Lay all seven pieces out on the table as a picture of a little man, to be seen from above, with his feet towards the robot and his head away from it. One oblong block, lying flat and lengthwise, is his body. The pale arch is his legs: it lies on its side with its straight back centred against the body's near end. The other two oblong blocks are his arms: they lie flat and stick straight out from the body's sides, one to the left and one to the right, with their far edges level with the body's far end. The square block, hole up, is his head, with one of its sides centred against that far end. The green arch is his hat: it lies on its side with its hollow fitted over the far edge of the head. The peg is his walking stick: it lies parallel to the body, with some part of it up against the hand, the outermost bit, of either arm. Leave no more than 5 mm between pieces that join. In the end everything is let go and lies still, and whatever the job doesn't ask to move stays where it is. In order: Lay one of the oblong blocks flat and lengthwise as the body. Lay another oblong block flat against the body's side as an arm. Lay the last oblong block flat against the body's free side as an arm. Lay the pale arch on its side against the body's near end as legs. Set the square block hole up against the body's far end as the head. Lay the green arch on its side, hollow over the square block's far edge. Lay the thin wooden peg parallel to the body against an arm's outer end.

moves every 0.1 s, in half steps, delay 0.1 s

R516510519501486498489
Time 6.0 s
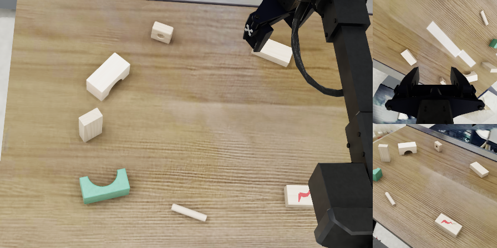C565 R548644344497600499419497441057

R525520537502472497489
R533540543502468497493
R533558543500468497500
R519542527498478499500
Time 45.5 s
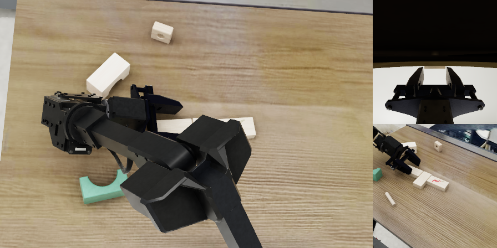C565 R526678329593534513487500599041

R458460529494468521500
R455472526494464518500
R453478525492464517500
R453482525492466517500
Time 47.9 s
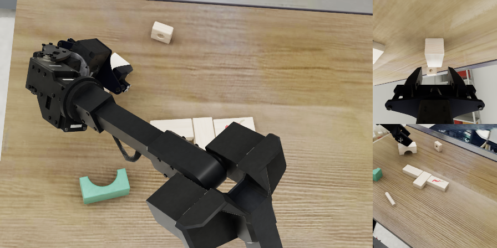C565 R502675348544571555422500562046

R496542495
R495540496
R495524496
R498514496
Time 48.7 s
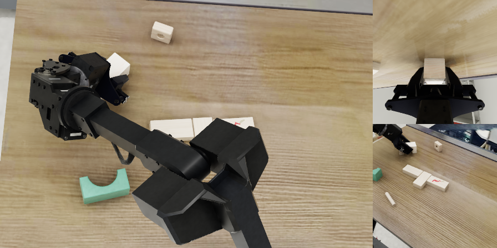C565 R502684348544571555421501562033

R497500498501500498491
R495500496500500500491
R497500498502500501491
R496478499
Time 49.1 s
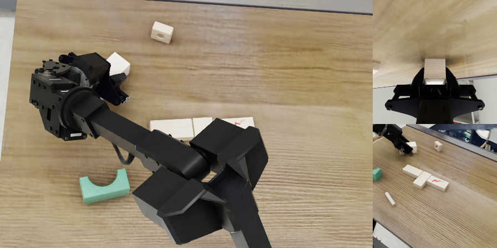C565 R502684348544571555421501561029

R496456499
R494462501
R494476501
R497486500
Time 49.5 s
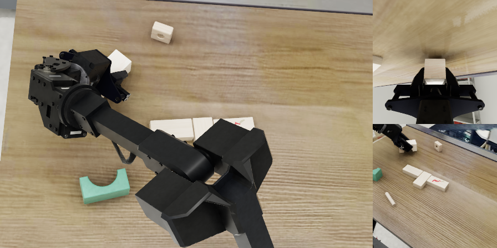C565 R503682348545571555422501562029

R497490498
R496490499
R497492500
R497496500
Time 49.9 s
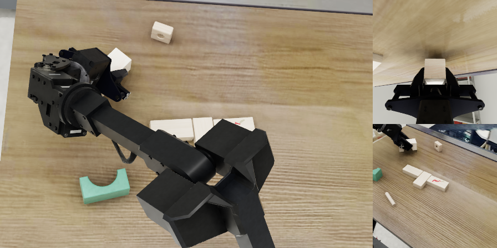C565 R503681348545571555422501562029

hold
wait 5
R512484494493500502490
R524468491486498505490
R536464485479496512490
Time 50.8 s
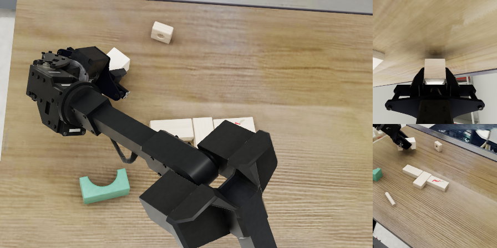C565 R502678347543573553420502560029

R545474477472494517490
R554484478471496518490
R554488481471498515490
R554490481471498515490
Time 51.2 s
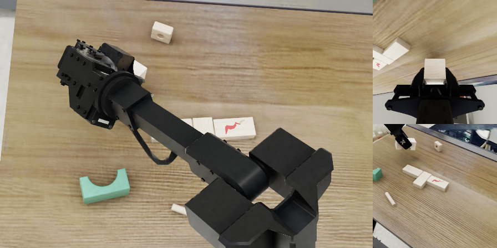C565 R509674341533586538416508554029

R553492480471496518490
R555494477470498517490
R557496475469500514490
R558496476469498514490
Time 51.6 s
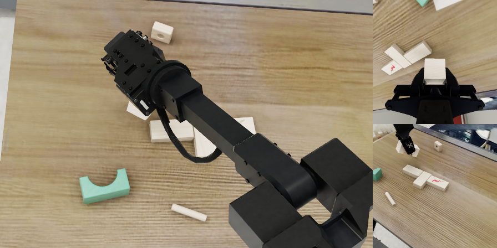C565 R516673335521596519412510546029

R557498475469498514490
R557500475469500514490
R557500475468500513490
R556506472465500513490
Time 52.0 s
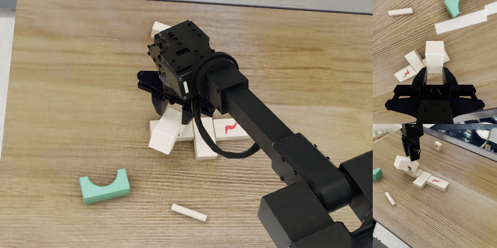C565 R524672329510599497408510538024

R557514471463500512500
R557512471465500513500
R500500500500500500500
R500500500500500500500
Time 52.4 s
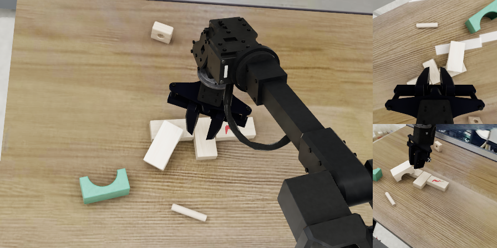C565 R532672324501597477406509533019

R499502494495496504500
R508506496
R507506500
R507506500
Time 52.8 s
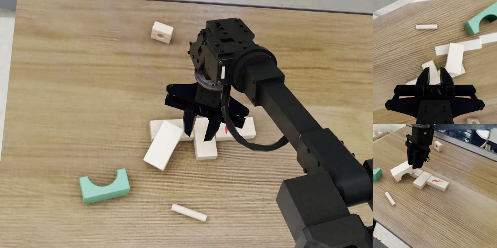C565 R531672323501597477405509530019

R500494500489506504528
R490484500479508512528
R486486502474510515518
R486498499471512515500
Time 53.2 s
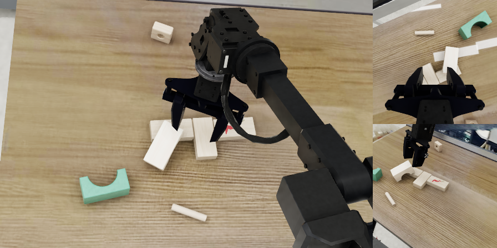C565 R529669322495595468406506533044

R486504499471512515500
R487506498471512515500
R487508498469514514500
R487510498470514513500
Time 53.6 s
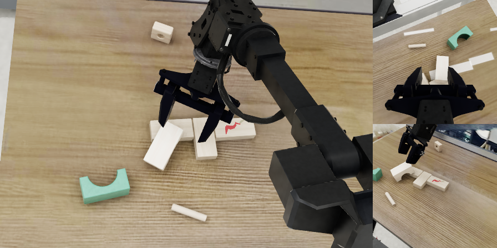C565 R525668321481585451408501538046

R494512501480510507500
R497514500485506506500
R496516499485506506500
R496518499485506506500
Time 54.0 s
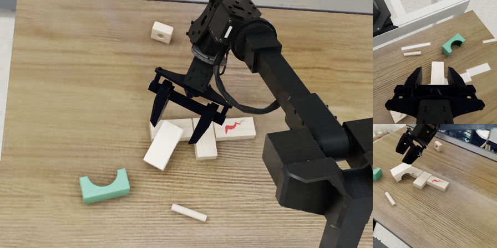C565 R522669321472576442409500542046

R494518498484506508500
R498514499489504504500
R504510501494502501500
R503506502
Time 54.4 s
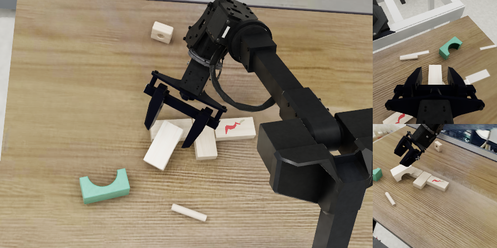C565 R521671320468571437410499544046

R506506502
R504506501
R504506501
R504504501
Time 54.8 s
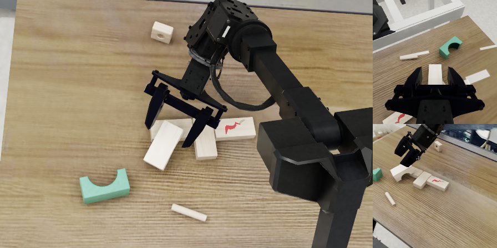C565 R521671321468570437410499544046

hold
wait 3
R495508496
R489516494503498500500
R494524495
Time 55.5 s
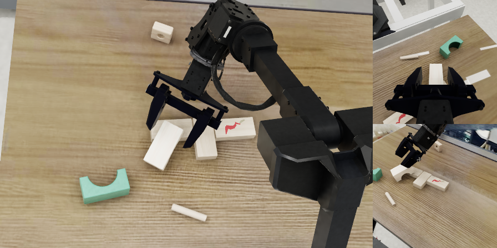C565 R521672321468570436411500545046

R498528496501498498500
R498528496
R497528498
R497528498
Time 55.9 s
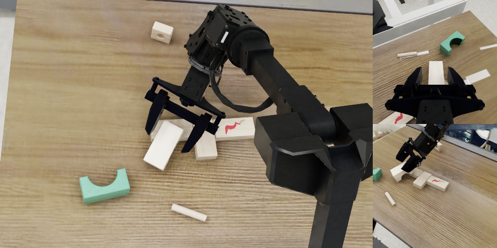C565 R521676321467570437411499545046

R498528499
R498524496
R498520496
R497512498501498498474
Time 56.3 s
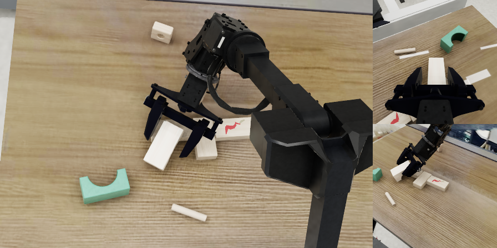C565 R521680321467570437411499545046

R497508498501498498474
R497504498501500498483
R497504500503500500491
R497504500501500498491
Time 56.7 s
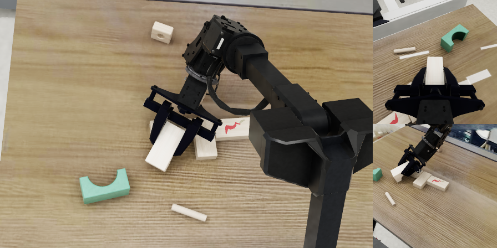C565 R521681320467570436411499545029

R496504499501498498491
R496494502503500500490
R496484505
R496474505
R496468502
R497474500
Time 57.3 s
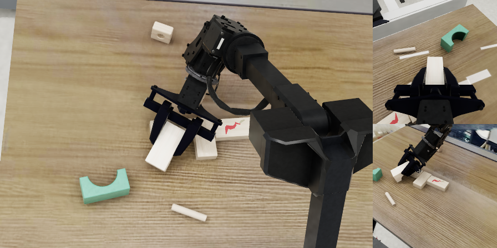C565 R521680320468570436411499545029

R497482500
R497488500
R497488500
R497488500
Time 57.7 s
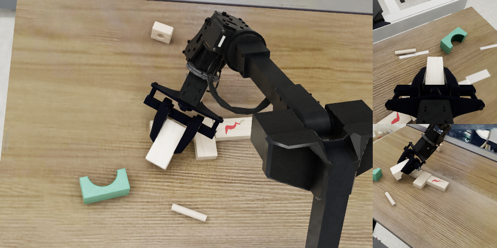C565 R521679321468570437411499545029

R499492502
R499496502
hold
hold
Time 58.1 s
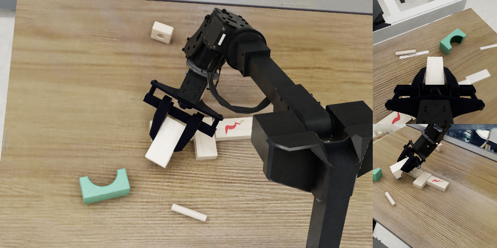C565 R521677321468570437411499545029

hold
R511486498506506492490
R522472497510512487490
R529474495519516482490
R532486494524520475490
R533492493525520474490
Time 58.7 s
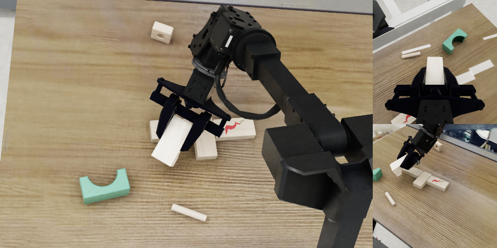C565 R523673319472578444414505550029

R535494494525520477490
R533496493525518477490
R530498490525518474490
R530498493527518475490
